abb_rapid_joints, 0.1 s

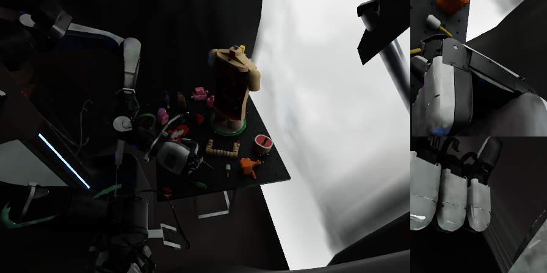R joints -49 -25 57 28 -73 156, 224 -509 91, -13 -93 -35, 59 -36 72, 52, tips 50 117 76, 54 42 81, 28 80 14, 41 79 -2, 54 79 -14. L joints 26 -116 67 101 57 27, 397 -149 57, 34 22 -91, 57 -82 1, 45, tips 38 -110 75, 38 -39 78, 23 -73 15, 37 -72 0, 53 -72 -12. Camera 352 -564 630, 14 64 -76, 97 -23 -2
T_ROB_R: MoveAbsJ [-48.5,-24.9,57.3,28.5,-73.0,155.9], vmax, fine, tool0;
T_ROB_R: g_MoveTo 51.5;
T_ROB_R: Set_thumb [49.6,117.5,76.1];
T_ROB_R: Set_index [53.8,42.5,81.1];
T_ROB_R: Set_middle [27.7,80.0,14.3];
T_ROB_R: Set_ring [40.7,78.9,-1.8];
T_ROB_R: Set_little [54.1,78.8,-14.1];
T_ROB_L: MoveAbsJ [25.9,-116.4,67.4,100.8,57.5,27.0], vmax, fine, tool0;
T_ROB_L: g_MoveTo 45.3;
T_ROB_L: Set_thumb [38.3,-109.8,75.2];
T_ROB_L: Set_index [38.3,-38.5,78.0];
T_ROB_L: Set_middle [23.3,-72.7,15.0];
T_ROB_L: Set_ring [37.4,-72.3,0.4];
T_ROB_L: Set_little [52.5,-72.2,-12.1];

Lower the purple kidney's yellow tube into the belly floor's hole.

T_ROB_R: g_MoveTo 57.5;
T_ROB_L: MoveAbsJ [26.2,-116.5,67.7,101.0,57.5,26.9], vmax, fine, tool0;
T_ROB_L: g_MoveTo 51.1;
T_ROB_L: Set_thumb [38.4,-109.2,75.1];
T_ROB_L: Set_index [38.4,-39.1,77.9];
